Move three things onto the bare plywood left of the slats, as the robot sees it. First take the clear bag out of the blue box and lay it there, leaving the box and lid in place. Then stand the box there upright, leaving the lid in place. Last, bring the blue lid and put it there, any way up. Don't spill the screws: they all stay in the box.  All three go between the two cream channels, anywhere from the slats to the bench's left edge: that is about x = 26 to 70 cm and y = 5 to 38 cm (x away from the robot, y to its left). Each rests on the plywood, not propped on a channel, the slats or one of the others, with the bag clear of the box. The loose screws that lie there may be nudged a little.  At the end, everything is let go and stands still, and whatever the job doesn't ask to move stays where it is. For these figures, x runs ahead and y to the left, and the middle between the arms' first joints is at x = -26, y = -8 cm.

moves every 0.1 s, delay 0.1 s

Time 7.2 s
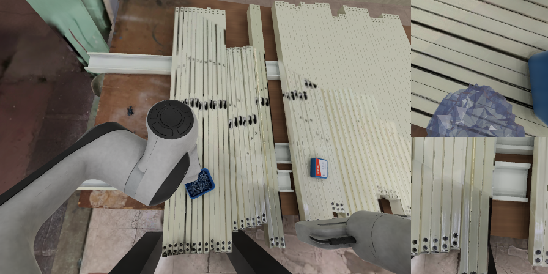C573 R585612227499600499600501505078e590526113 L491633279500600502531502405049e446530181

L480502532498508500500
L477502536497508500500
L482500528497507500500
L482501531497507500500
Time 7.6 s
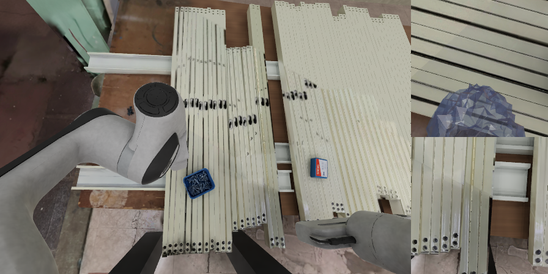C573 R585612227499600499600501505078e590526113 L484636289500600501526501404049e445534188

L481502533498508500500
L478503538498508500500
L483501529498507500500
L482503531498507500500
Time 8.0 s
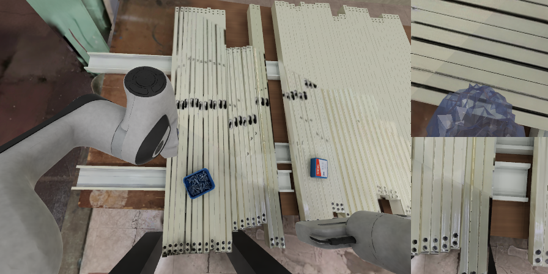C573 R585612227499600499600501505078e590526113 L479638298499600502521502402049e444538194

L481505532498508500500
L479506537498508500500
L476511539498508500500
L476515540497509499500
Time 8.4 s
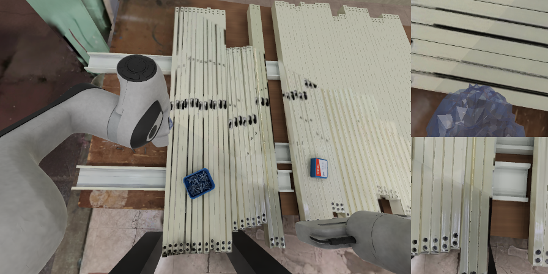C573 R585612227499600499600501505078e590526113 L473641307499600502517502401049e442544200

L477517539497509499500
L480521537498509499500
L482524536498508499500
L485523531498508499500
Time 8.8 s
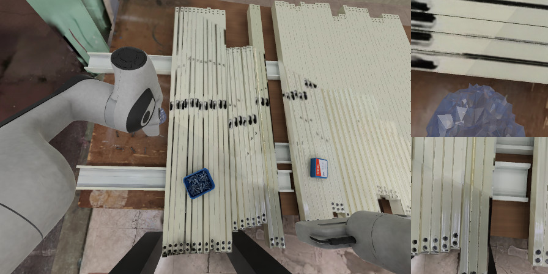C573 R585612227499600499600501505078e590526113 L466649316498600501510501401049e441553208

L487527528498507499500
L488529525498506499500
L489527522499505499500
L491525518499504498500
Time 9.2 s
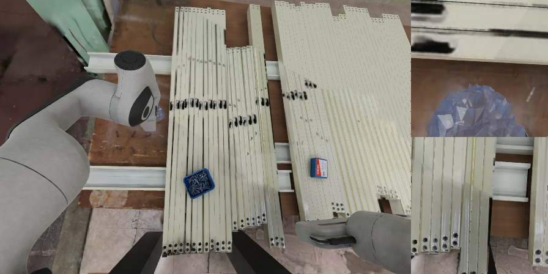C573 R585612227499600499600501505078e590526113 L463661322498600500506500400049e440562214

L493520515499503498500
L495515513500502498500
L496510511
L497506510501502498500
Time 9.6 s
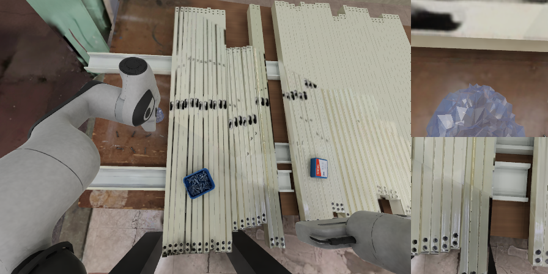C573 R585612227499600499600501505078e590526113 L462670324498600499505499400049e440570217

L497503509501502498500
L498501508501502498500
L498500508501502498500
L498498507501502498500
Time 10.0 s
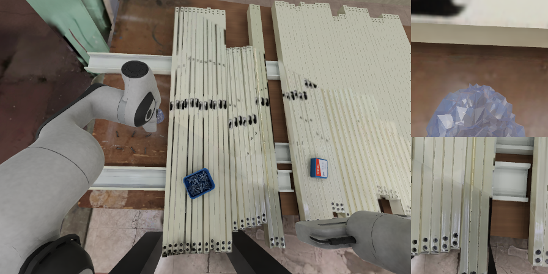C573 R585612227499600499600501505078e590526113 L461673325498600499505499400049e440572218

L498498507501502498500
L498501506501502498500
L498501506
L498501505
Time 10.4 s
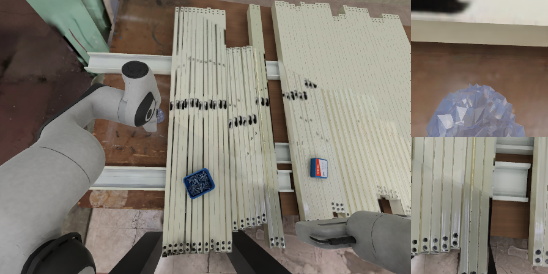C573 R585612227499600499600501505078e590526113 L461673326498600499505499400049e440573219

L498501505
L498501505
L498501505
L498501505
L498501505
L498501505
L498501504
L498501504501502499529
L498501504501502499529
L498500504501502498519
L498496505
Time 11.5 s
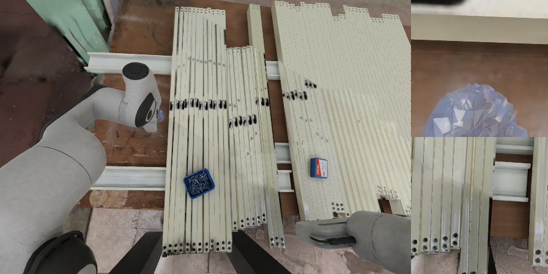C573 R585612227499600499600501505078e590526113 L461675326498600499504499400078e440574219

L498492504
L499492503
L501494500
L503497498
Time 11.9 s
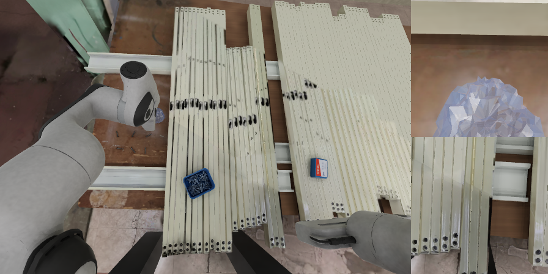C573 R585612227499600499600501505078e590526113 L460674328499600501503501400077e440574219

L504482495
L503465494
L504449487498499500500
L506438479498497500500
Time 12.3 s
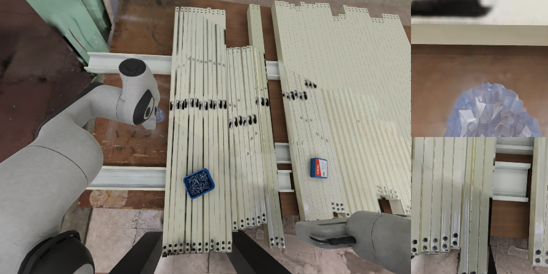C573 R585612227499600499600501505078e590526113 L462666328500600502503502400077e439569217

L512440462497495501495
L516448448497492501495
L518462438497490501493
L518473435497490501493
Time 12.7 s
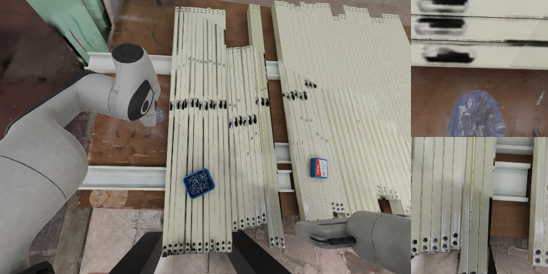C573 R585612227499600499600501505078e590526113 L467652322501600501506501400070e440559212

L517479436498490501493
L511486448499491501493
L511487450500491501493
L511486450500490501495
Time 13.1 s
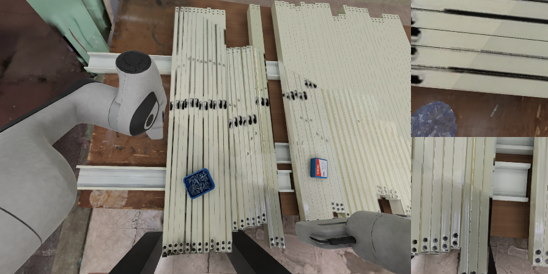C573 R585612227499600499600501505078e590526113 L472647309500600499511499401044e441548204

L514484447500490501496
L511485454500491501493
L512484453501491501500
L512483451501490501506
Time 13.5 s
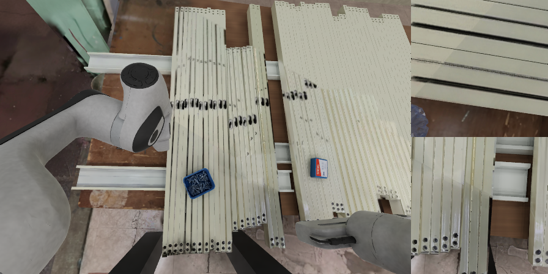C573 R585612227499600499600501505078e590526113 L477643298500600499517499401046e442540196

L513483448501490500495
L510486455501491500500
L510485454501491500500
L510484453501490501500
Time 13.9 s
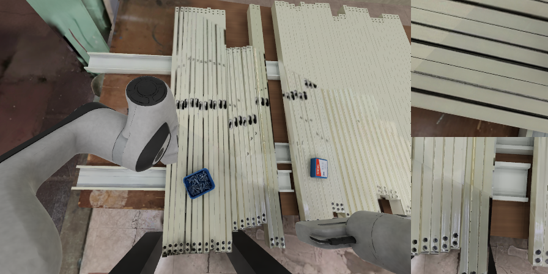C573 R585612227499600499600501505078e590526113 L483639287500600499523499403040e444533188

L513484449501489501500
L510486456501491500500
L511486455501491500500
L510485454501490500500
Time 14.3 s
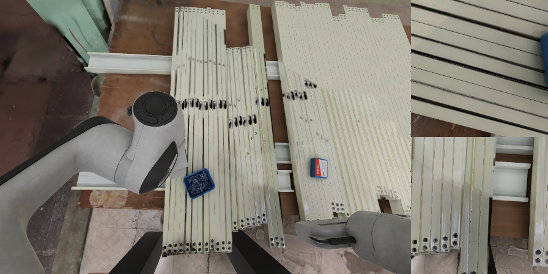C573 R585612227499600499600501505078e590526113 L488634276500600498528499404040e444529180

L511485453501490500500
L509487458501491500500
L507488461501491500500
L504490466501492500500
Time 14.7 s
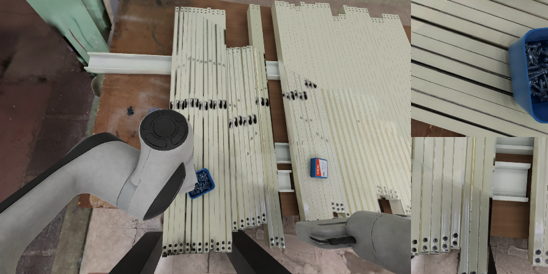C573 R585612227499600499600501505078e590526113 L492631268500600499532499405040e445526173

L502492470501492500500
L502494473501493500500
L501495476501493500500
L501496479501494500500
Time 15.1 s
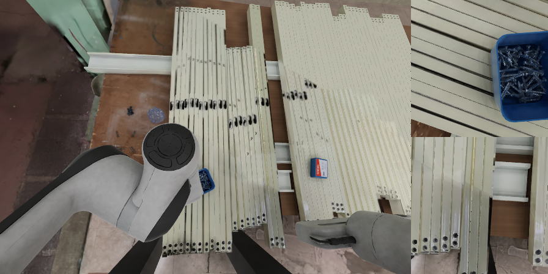C573 R585612227499600499600501505078e590526113 L494628262500600499536499407040e445524168

L500497481501494500500
L500497481500494500500
L500497482500494500500
L500497483500494500500
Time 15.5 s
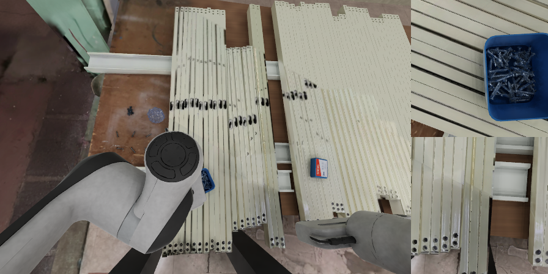C573 R585612227499600499600501505078e590526113 L495628259500600499537499407040e445523165

L499498485500495500500
L498499487500495500500
L497499488500496500500
L497500489500496500500
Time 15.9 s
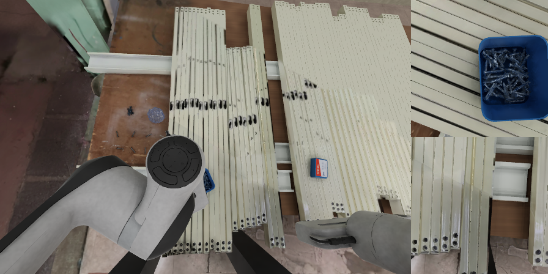C573 R585612227499600499600501505078e590526113 L496627258500600500538500407040e445523164

L497500490500496500500
L497500490500496500500
L497500491500496500500
L497499494
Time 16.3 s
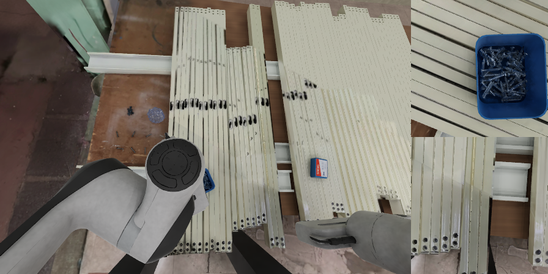C573 R585612227499600499600501505078e590526113 L496627256500600499540499408040e444522163

L498499497
hold
L499500502
L500501503
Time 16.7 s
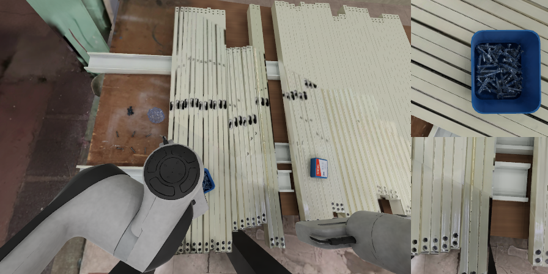C573 R585612227499600499600501505078e590526113 L495627255500600499542500409040e444522161

L500502502
L501502502
L501502501
L501502501
L501502501
L501502502
L501501502
L501501502
L501501502
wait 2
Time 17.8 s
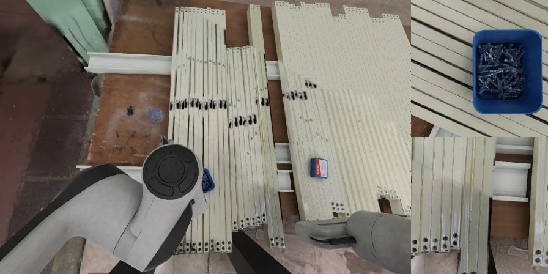C573 R585612227499600499600501505078e590526113 L495627255500600499542500409040e444522162

hold
hold
hold
hold
hold
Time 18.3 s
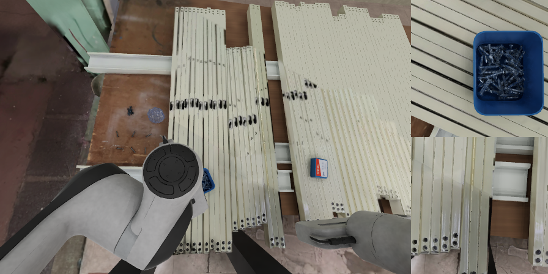C573 R585612227499600499600501505078e590526113 L495627256500600500542500409040e444522162

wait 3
L505507502
L511515506
L518526510
L523536514
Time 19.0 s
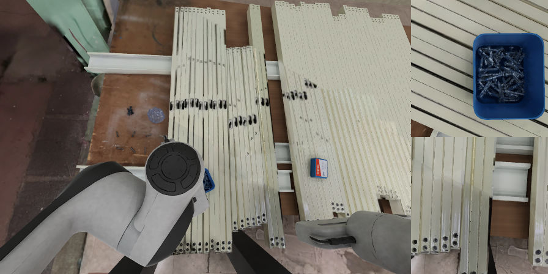C573 R585612227499600499600501505078e590526113 L497630256500600499541499409040e445523165

L520532513
L518533512
L515531511501498501500
L512528510502497501500
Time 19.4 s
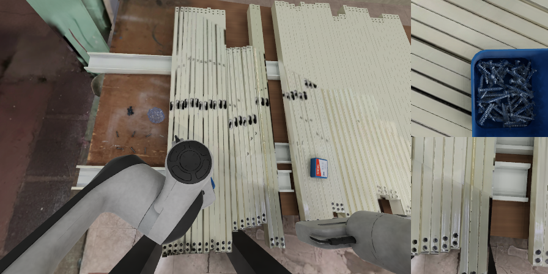C573 R585612227499600499600501505078e590526113 L502641259500600498541498409040e448527174

L509520508502497501500
L506517506
L504514505
L503513504
